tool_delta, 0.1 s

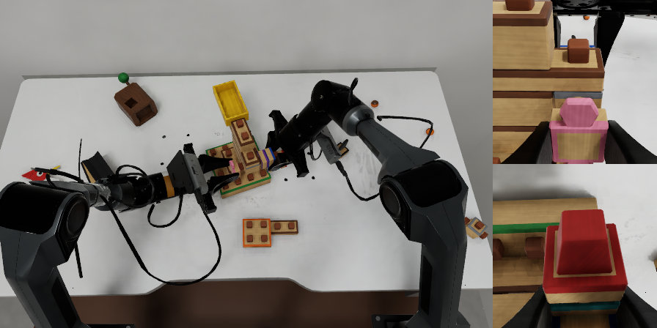R 48 759 381, -47 86 -17, 33 0 -94, 31. L -46 734 346, 90 26 35, 37 0 -93, 30. Camera 850, -1 90 44, 100 1 0

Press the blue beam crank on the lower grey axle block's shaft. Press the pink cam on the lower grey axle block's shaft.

R500500500500500500469 L501499503498501500470
